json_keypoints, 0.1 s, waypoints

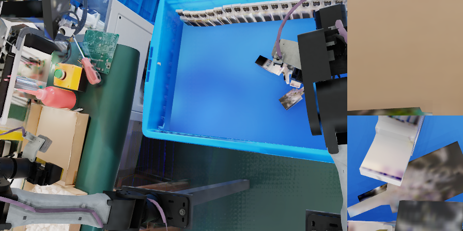R 371 -93 52, 14 54 -83, 96 -27 -2, 24. L 69 594 202, -1 -3 -100, -20 -98 3, 80. Camera 147 -192 882, 11 48 -87, 6 -88 -47
{"right": {"points": [353.9, -157.6, 151.7, 349.4, -86.7, 52.4, 392.1, -98.9, 51.7]}, "left": {"points": [70.6, 597.6, 321.6, 58.8, 544.8, 203.3, 78.9, 643.0, 200.0]}}

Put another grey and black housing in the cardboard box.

{"right": {"points": [354.9, -158.1, 151.8, 356.0, -88.5, 52.8, 385.3, -96.9, 51.9]}, "left": {"points": [70.4, 599.8, 320.4, 60.7, 555.6, 201.1, 78.0, 640.2, 199.6]}}
